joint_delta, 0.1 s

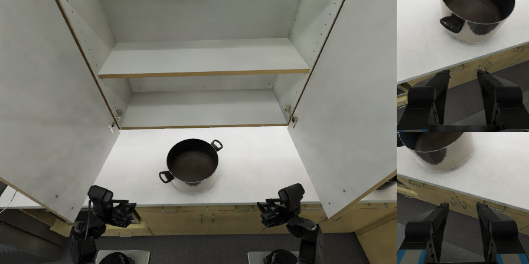R joints -34 -58 68 -128 -63 110, 204 -254 333, 68 37 -64, 35 -92 -16, 36. L joints 35 -58 67 127 -65 -108, 209 258 341, 69 -37 -63, -36 -92 16, 35. Camera -90 -21 1077, 67 1 -74, -1 -100 -3

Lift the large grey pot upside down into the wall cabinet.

R634563543618670473505 L375556548385661529506
